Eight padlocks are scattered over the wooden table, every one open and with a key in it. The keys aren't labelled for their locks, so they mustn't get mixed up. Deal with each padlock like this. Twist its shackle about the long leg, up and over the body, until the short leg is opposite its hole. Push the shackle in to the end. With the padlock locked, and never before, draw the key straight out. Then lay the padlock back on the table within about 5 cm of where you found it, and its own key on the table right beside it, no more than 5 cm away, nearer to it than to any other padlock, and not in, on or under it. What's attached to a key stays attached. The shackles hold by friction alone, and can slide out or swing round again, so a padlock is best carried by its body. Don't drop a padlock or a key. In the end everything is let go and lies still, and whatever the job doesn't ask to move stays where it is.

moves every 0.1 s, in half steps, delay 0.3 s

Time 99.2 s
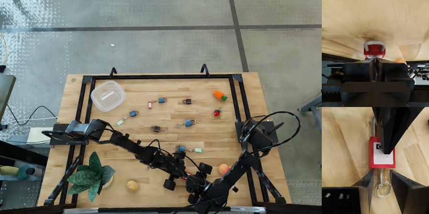C566 R537762267468588535536477590023 L530757272576558469537501593000

hold
L498504500
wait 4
R502502498500502500485
R501502496500502500485 L500504502
R501500496500500500483
R500498498500500500492
hold
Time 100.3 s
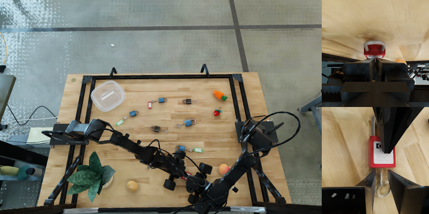C566 R537762267468588535536477590008 L530757272575558469537501593000

hold
hold
R505500497
R511500494
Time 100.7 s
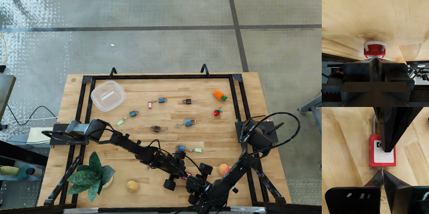C566 R538762267469588536536476590002 L530757272575558469537501593000

R521500492
R527500490
R523500493
R519500494
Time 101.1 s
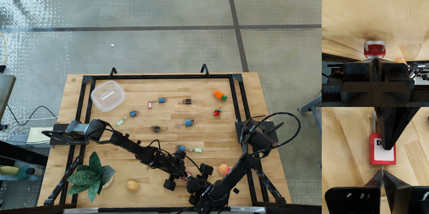C566 R539762266469588536536476590002 L530757272575558469537501593000

R520500518
R521502541
R508502549
R495500544
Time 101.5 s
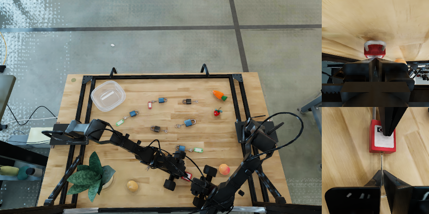C566 R543762265468588535536477590002 L530757272575558469537501593000

R476500534
R464500524
R475498509
R493500504
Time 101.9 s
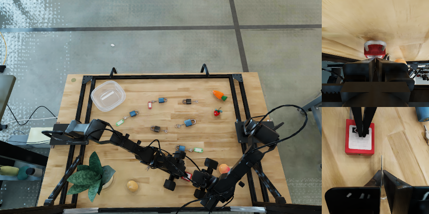C566 R544762273469588535537477590002 L530757272575558469537501593000

hold
hold
hold
hold
